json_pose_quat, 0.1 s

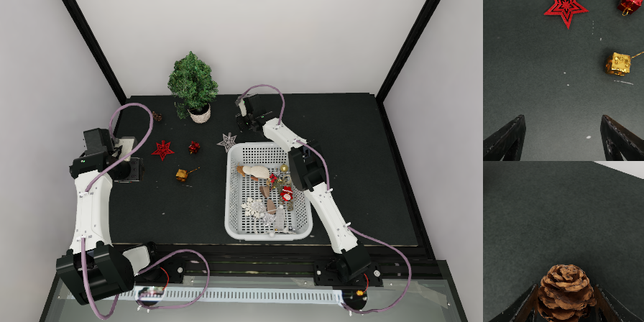R 613 31 29, 65 37 -66, 50 -87 0, 40. L 263 361 187, 49 0 -87, 0 -100 1, 55. Camera -182 -16 941, 54 4 -84, 2 -100 -4
{"right": {"position": [0.613, 0.031, 0.029], "rotation": [0.105, -0.880, -0.234, -0.400], "gripper": 0.040}, "left": {"position": [0.263, 0.361, 0.187], "rotation": [0.003, 0.967, 0.002, 0.253], "gripper": 0.055}}

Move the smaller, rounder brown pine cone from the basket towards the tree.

{"right": {"position": [0.619, 0.031, 0.035], "rotation": [0.108, -0.874, -0.228, -0.415], "gripper": 0.035}, "left": {"rotation": [0.003, 0.968, 0.002, 0.253]}}
